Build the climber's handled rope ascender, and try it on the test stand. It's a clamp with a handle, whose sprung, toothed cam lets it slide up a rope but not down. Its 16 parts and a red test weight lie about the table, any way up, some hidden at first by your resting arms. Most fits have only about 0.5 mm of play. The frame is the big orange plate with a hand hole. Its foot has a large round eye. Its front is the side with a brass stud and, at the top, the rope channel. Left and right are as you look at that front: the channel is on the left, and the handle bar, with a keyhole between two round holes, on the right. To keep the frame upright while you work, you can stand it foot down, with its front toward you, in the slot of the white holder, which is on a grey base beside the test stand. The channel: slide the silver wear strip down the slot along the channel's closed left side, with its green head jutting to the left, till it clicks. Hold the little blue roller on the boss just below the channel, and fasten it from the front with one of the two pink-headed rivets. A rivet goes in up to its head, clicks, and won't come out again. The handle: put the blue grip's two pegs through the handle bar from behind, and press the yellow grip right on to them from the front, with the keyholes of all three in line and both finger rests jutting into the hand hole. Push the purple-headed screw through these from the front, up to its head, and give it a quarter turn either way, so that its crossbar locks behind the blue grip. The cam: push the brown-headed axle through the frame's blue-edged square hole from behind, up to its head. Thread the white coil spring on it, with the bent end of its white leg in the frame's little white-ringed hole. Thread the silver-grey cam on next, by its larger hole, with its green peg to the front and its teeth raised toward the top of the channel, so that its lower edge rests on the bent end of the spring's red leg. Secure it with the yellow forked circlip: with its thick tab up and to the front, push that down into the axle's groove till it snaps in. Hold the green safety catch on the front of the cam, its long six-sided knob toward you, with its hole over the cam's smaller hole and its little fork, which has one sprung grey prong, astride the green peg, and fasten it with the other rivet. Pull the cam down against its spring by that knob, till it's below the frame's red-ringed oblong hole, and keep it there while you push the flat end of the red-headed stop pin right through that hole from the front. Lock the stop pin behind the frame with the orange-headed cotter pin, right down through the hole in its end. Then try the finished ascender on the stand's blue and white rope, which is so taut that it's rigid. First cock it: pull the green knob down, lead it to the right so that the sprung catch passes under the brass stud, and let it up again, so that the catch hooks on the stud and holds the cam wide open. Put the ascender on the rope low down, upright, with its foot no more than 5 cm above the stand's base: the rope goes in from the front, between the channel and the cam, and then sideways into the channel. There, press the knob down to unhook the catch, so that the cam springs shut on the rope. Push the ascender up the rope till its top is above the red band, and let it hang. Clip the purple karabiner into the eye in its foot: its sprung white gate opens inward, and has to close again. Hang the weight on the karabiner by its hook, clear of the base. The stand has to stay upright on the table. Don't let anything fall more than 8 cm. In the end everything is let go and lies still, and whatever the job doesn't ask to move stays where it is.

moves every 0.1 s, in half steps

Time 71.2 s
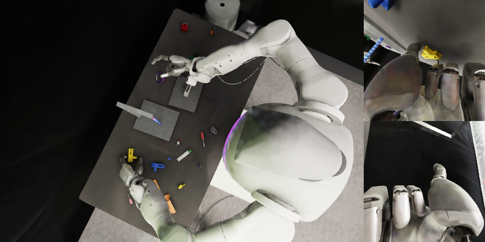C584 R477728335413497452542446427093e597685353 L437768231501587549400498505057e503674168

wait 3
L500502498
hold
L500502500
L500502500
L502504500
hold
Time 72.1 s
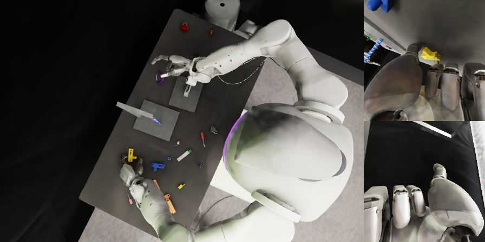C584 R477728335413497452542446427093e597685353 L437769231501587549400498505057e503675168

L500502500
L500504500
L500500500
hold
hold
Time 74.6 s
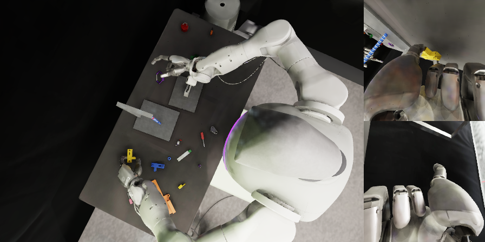C584 R477728335413497452542446427093e597685353 L438760232501587549400498506041e504670164

L498470500
L496492499
hold
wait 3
L507494505e501496496
L525480522503502496490e503486490
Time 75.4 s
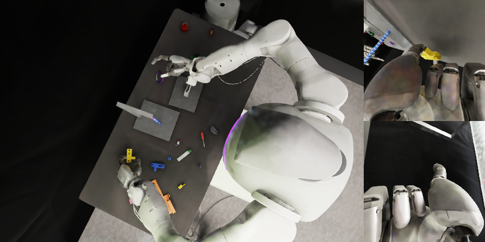C584 R477728335413497452542446427093e597685353 L439756233502587549400499506041e504667162

L547464541505504491490e506476485
L569448556508506489490e509466479
L585434562508508489490e512462473
L599428561508510489490e516464472
L602428554508512489490e518468472
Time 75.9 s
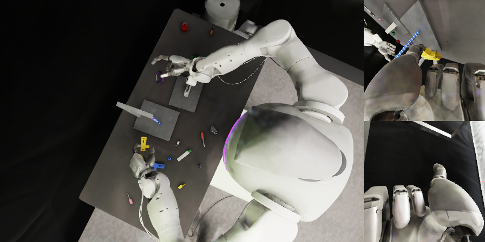C584 R477728335413497452542446427093e597685353 L458743247514583554401508513041e507659157

L595436545505512491490e518474474
L578450533503508494490e515482480
L548468518502504498490e510490487
L515488506e505496495
hold
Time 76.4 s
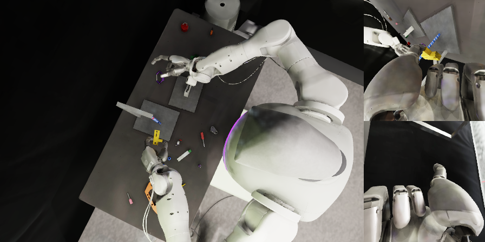C584 R477728335413497452542446427093e597685353 L475732254521581555403512519041e509655153

hold
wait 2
L518502516500504498490e492498511
L569508560499510492490e474496541
L627514595496518483490e458496575
L664518600495522479490e455500593
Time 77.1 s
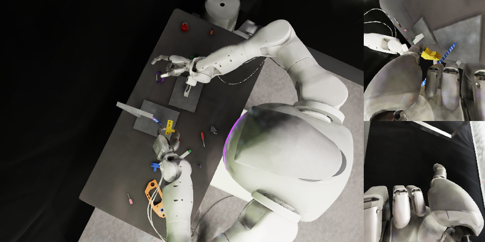C584 R477728335413497452542446427093e597685353 L489733266530580552405519526041e505654161

L661520580492520481490e464504590
L611514545494514487490e478504562
L546504516499506494490e493502525
L508500503
hold
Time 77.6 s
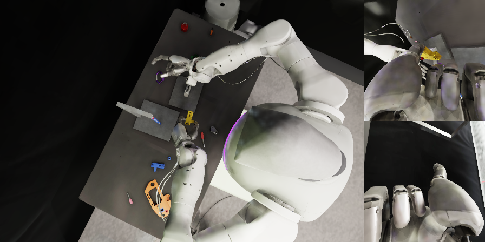C584 R477728335413497452542446427093e597685353 L513736277543578546411529535041e500655174

hold
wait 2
R497494490500496500500e498496500
R487474458502484500500e488486502
R480452419506466501500e477470503
R481436386512452500500e469456504
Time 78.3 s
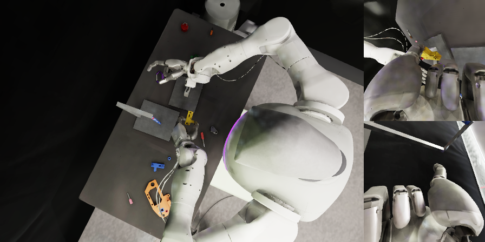C584 R474721323423499436555448435093e594680353 L512736277543577546411529535041e500655174

R494430364519442496500e465442503
R514436351527434492500e464430501
R537450356540430487500e466418498
R559470377550432484500e471410494
R575494409561436482500e479406491
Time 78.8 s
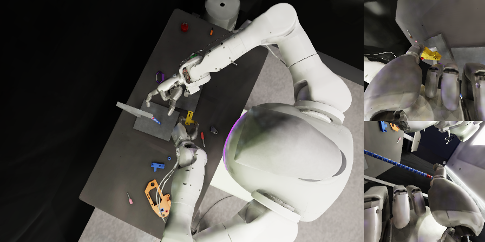C584 R484709287477535409582458462093e586659353 L512736277543577546411529535041e500655174

R581510450571444481500e488404486
R582520491575454482500e496404483
R575522528573464483500e503412480
R562518551571472485500e509422481
R547510559560480490500e511438481
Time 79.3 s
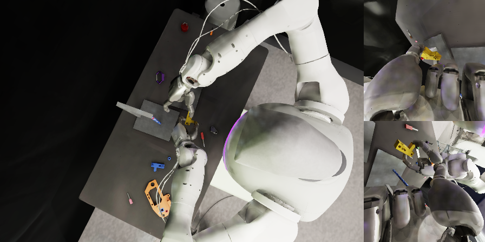C584 R504714291515585450588466468093e585637349 L512736277543577546411529535041e500655174

R534502551545488494500e510454485
R518498533527494495500e507474491
R506498513510498499500e503492496
hold
hold
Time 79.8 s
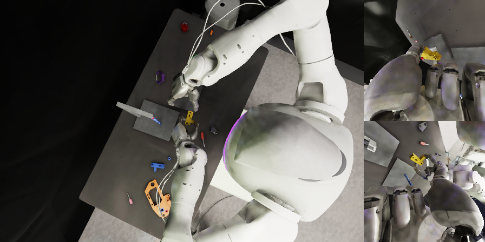C584 R508714297519592466589469467093e587631347 L512736277543577546411529535041e500655174

hold
hold
R501512496500500500460
R503522492500500500460
R507526491498500498485
R507526491
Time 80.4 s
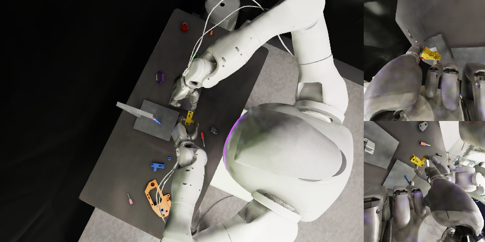C584 R508718296519592466589469466051e586633347 L512736277543577546411529535041e500655174

R505524491
R503520492
R505518493
R505516495
R503514494
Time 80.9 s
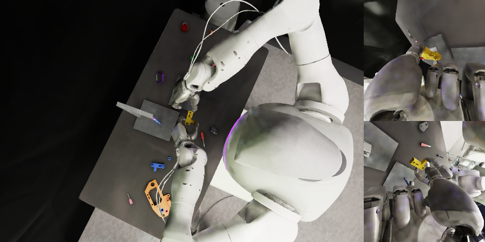C584 R509723294519592466589469466051e584635347 L512736277543577546411529535041e500655174

R503508496
R503508496
R503512496
R503512496
R503510496
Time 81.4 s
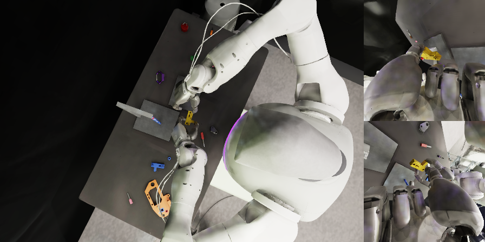C584 R510725293519592466589469467051e583636347 L512736277543577546411529535041e500655174

R503508496
R503508496
R503508496
R500508498
R500506498
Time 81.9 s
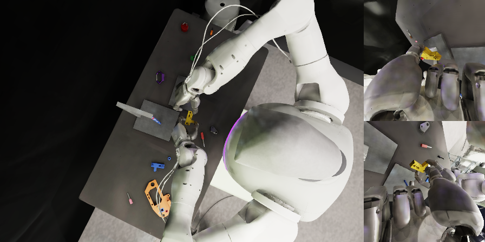C584 R510727293519592466589469466051e582637347 L512736277543577546411529535041e500655174

R503506496
R503508496
R502508498
R502506498
R503506496
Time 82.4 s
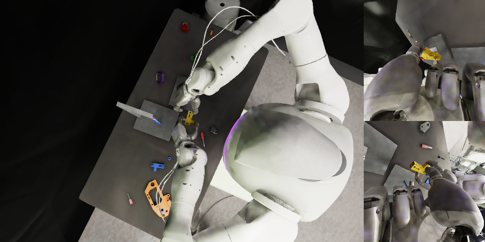C584 R511729292519592466589469466051e582637347 L512736277543577546411529535041e500655174

R501508496
R500508498
hold
hold
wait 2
R503508496500498502486
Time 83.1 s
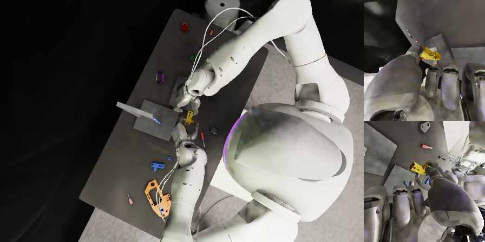C584 R511730291519592466589469467047e581638347 L512736277543577546411529535041e500655174

R505514495500498502486
R505516495
R503514494
R503512494498498500500
R503510496
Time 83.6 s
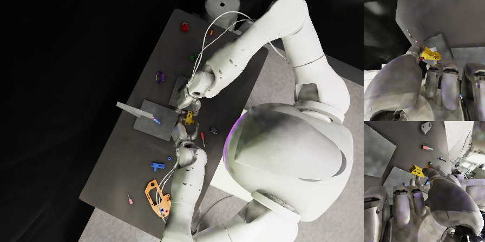C584 R512734290519592465590469468037e580640347 L512736277543577546411529535041e500655174

R503510496
R503510496
R503508496
R503508496
R502508498
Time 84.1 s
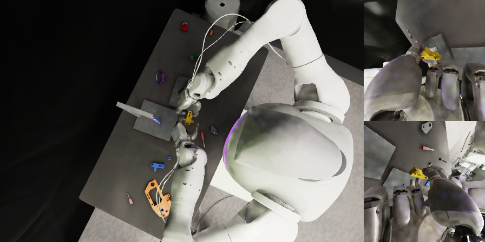C584 R512736289519592465590469468037e579641346 L512736277543577546411529535041e500655174

R502506498
R502506498
R502506498
R503506496
R503508496
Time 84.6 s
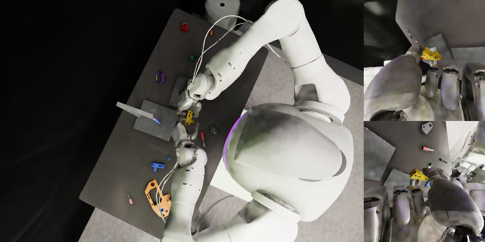C584 R513737289519592465590469468037e578642346 L512736277543577546411529535041e500655174

R502508498
R502506498
R500506498
R500506498
R502506498
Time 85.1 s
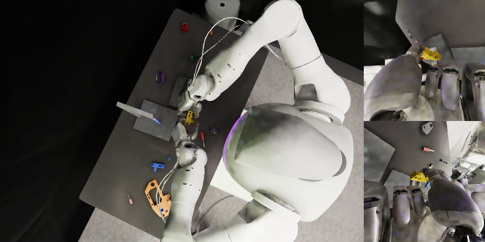C584 R513739288519592465590469468037e578643346 L512736277543577546411529535041e500655174

hold
hold
hold
hold
R500500500500498500464
R500500500500498500464
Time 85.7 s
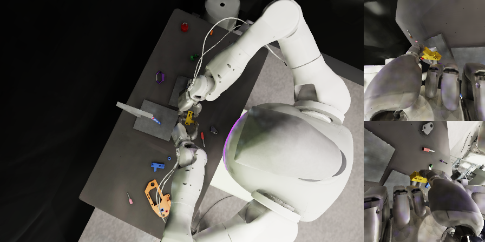C584 R513740288519592465590469469021e578643346 L512736277543577546411529535041e500655174

R500500500500500500482
R500500500500500500482
R500500500500500500482
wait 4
L500500500500500500518
L500500500500500500518
L500500500500500500518
hold
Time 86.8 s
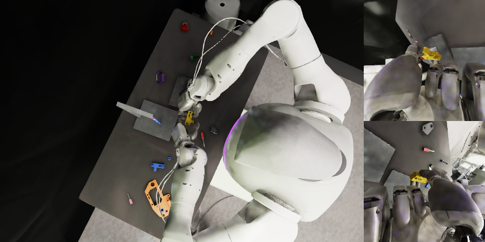C584 R513740288519592465590469469021e578643346 L512736277543577546411529535054e500655173

hold
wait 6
L493488491
L486474484
L482470484
L482470484
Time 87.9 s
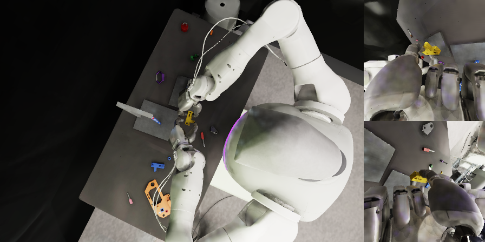C584 R513740288519592465590469469021e578643346 L510731274543577546411529535055e502652169

L482470482e513472478
L482470482e513470478
L489482490
L498494498
hold
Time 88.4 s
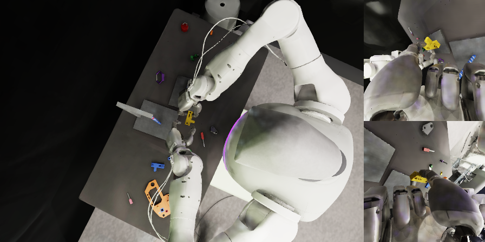C584 R513740288519592465590469469021e578643346 L507726271543577546411529535055e504648165

hold
hold
L488500498501500504500e500500498
L459502493510500515500e506502489
L428502480520502531500e511504477
L414502466523506541500e514506468
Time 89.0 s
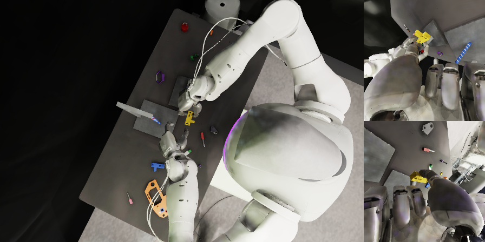C584 R513740288519592465590469469021e578643346 L496727268531579553408510538055e505649161

L416504451522512547500e519508462
L432508437520518549500e521510460
L457514430514524546500e523510461
L479520431509526540500e521510466
L494520441504522529500e518508474
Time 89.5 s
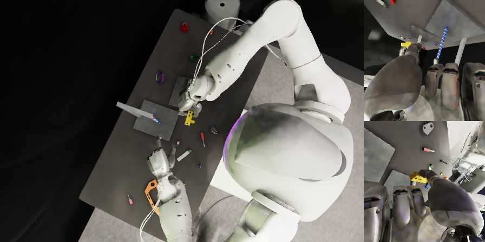C584 R513740288519592465590469469021e578643346 L484730252511579561421470553055e510651152

L501514464502514516500e510504485
L500504488501506506500e503502494
hold
hold
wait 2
L502506498497504506500e497498504
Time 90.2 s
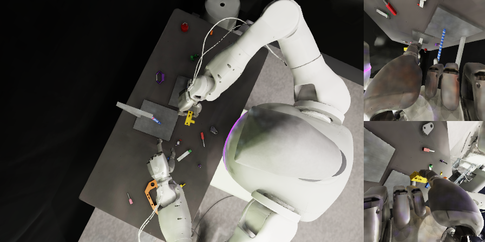C584 R513740288519592465590469469021e578643346 L484732247508579561427463558055e511651151

L505520491488520517500e490490515
L507536481478538527500e482478530
L504548466469552536500e476470543
L497554447460562543500e477464551
L485552429454566544500e479460556
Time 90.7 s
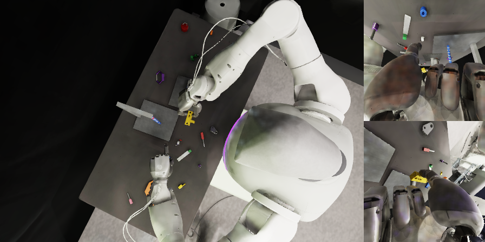C584 R513740288519592465590469469021e578643346 L485744237502595533473469591055e507645160

L471544417452564540500e482460558
L461532416457558535500e487466551
L461518428464546526500e493474541
L474506456478526515500e497484524
L490500487491510507500e499492510
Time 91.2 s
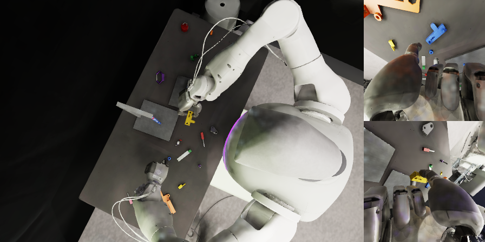C584 R513740288519592465590469469021e578643346 L477750220486599504517498599055e504638171

hold
hold
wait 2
L498504500500500500494
L498508500502498500494
L500508500
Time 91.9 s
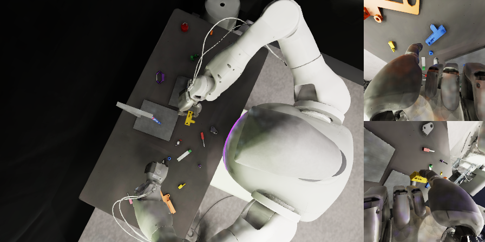C584 R513740288519592465590469469021e578643346 L477751220485599504517499599051e504638171

L500508500
L500508500
L500508500
L500506500
L500506500
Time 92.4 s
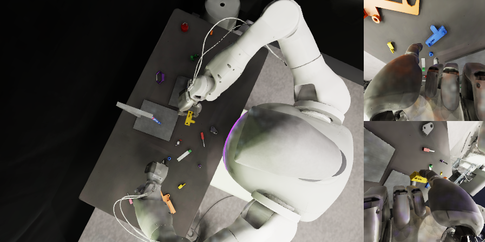C584 R513740288519592465590469469021e578643346 L477753220485599504517498599051e503640172

L498508502
L498508502
L500508500e499512492
L500508500e499514490
L500506498
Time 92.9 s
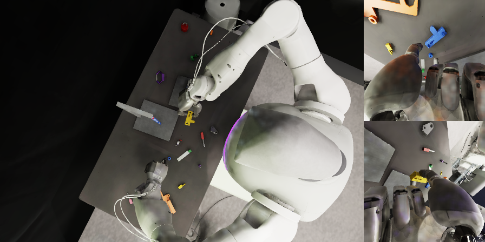C584 R513740288519592465590469469021e578643346 L476755220485599504517498599051e503642171

hold
hold
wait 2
L498510500500500498485
L498520500500500498485
L500520502
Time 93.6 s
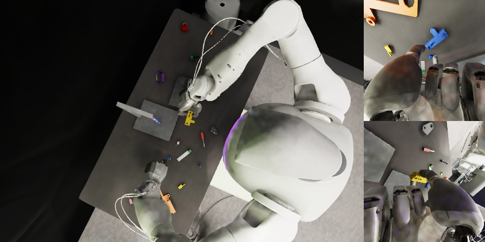C584 R513740288519592465590469469021e578643346 L476757220486599504517498599035e502644172

L498518502
L498516502
L500512500
L500510500e499516492
L498512502e499518490
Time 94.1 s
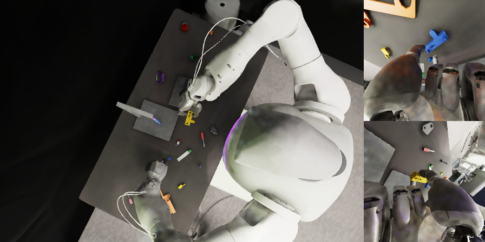C584 R513740288519592465590469469021e578643346 L476761220486599505517498599035e501647172

L498512500
L500510500
L500508500
L500508502
L500508502
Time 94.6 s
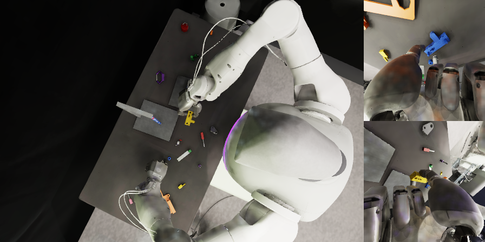C584 R513740288519592465590469469021e578643346 L475764220486599504517498599035e501650173

L500508500
L498504500
L498504502e501510490
L500506502e501512490
L500508498
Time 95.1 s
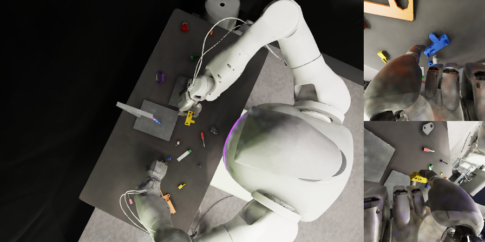C584 R513740288519592465590469469021e578643346 L475765220486599504517498599035e500652172

L500506500
L500506502
L500508502
L500508502
L500504500
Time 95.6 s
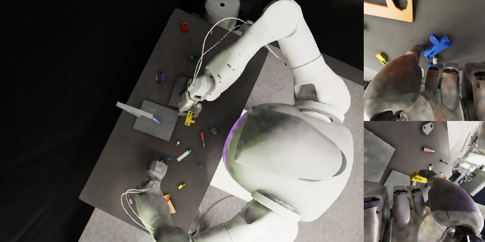C584 R513740288519592465590469469021e578643346 L475767220486599504517498599035e500654173

L500502500
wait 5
L500502502
hold
L500502500
L498504500
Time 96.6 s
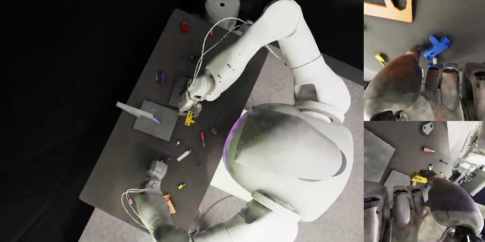C584 R513740288519592465590469469021e578643346 L475768220486599504517498599035e500654173

hold
L500502500
L500500500
hold
L500498500
L500496498
hold
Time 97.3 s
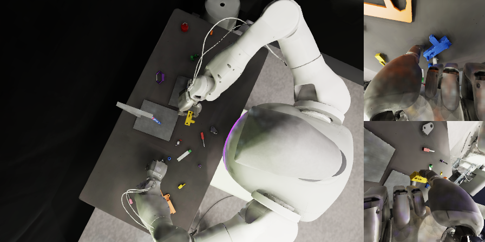C584 R513740288519592465590469469021e578643346 L475768220486599505517498599035e500654173

hold
hold
hold
L500500500500500500465
L500500500500500500465
L500500500500500500483
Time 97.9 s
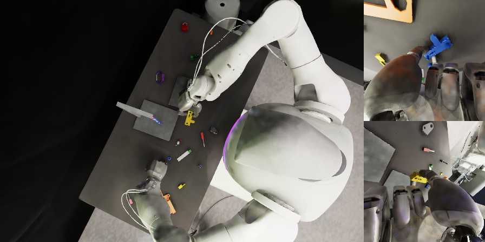C584 R513740288519592465590469469021e578643346 L475768220486599505517498599019e500654173

L500500500500500500483
L500500500500500500483
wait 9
L500478500
L500456500
L498448500
L498448500
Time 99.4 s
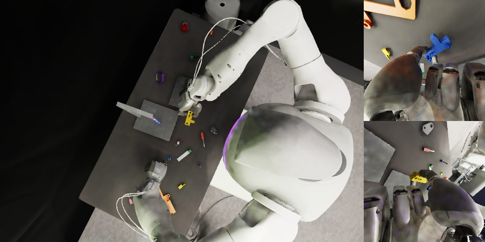C584 R513740288519592465590469469021e578643346 L475759220486599505517498599019e502649169

L498470502
L500492502
hold
hold
hold
R499498520501502506490e513494506
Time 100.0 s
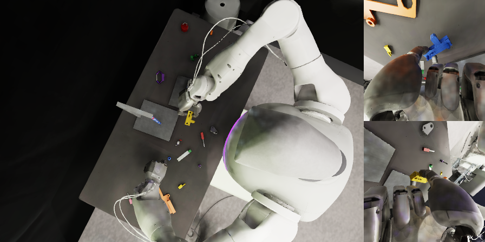C584 R513740289518592465590470469021e580643347 L475756220486599505517498599019e503646168

R503494569505504521490e545482522
R512484610505506535490e582472535
R524474612503506541490e602474538
R530470581499502538490e595484531
R525478542497500526490e564494517
